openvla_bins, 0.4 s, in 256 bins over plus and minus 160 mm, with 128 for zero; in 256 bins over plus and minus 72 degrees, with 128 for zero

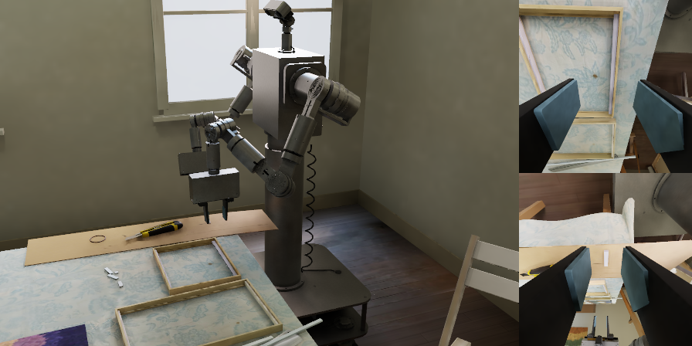R -228 66 2077, 14 98 -16, 96 -9 26, 30. L -140 141 1689, 1 94 34, 93 -13 34, 52. Base. Camera 864, 0 -94 -34

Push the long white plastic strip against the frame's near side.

done
